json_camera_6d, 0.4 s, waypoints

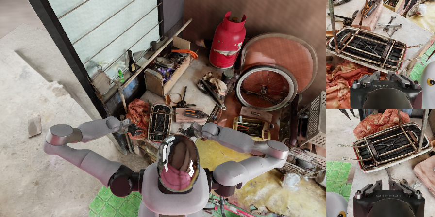R 132 183 1421, -50 16 85, 49 -76 43, 16. L -151 166 1421, 55 22 81, 27 86 -42, 20. Camera 1441, -1 -53 -84
{"right": {"position": [0.132, 0.183, 1.421], "rotation": [-0.713, -0.630, -0.306, 0.488, -0.760, 0.428], "gripper": 0.016}, "left": {"position": [-0.151, 0.166, 1.421], "rotation": [0.793, -0.451, -0.411, 0.273, 0.864, -0.422], "gripper": 0.020}}

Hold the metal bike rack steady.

{"right": {"position": [0.052, 0.176, 1.473], "rotation": [-0.704, -0.419, -0.574, 0.116, -0.865, 0.488], "gripper": 0.015}, "left": {"position": [-0.109, 0.167, 1.471], "rotation": [0.863, -0.150, -0.483, -0.116, 0.871, -0.478], "gripper": 0.020}}
